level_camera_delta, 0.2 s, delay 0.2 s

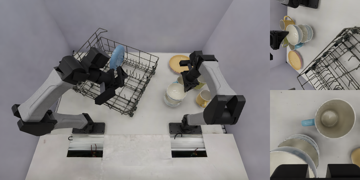R 310 700 385, -8 99 10, 99 6 13, 3. L -70 525 354, 64 76 10, -75 64 -16, 74. Camera 855, 0 87 49, 100 0 0

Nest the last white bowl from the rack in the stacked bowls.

R501494498501501500497 L498504501499499502501
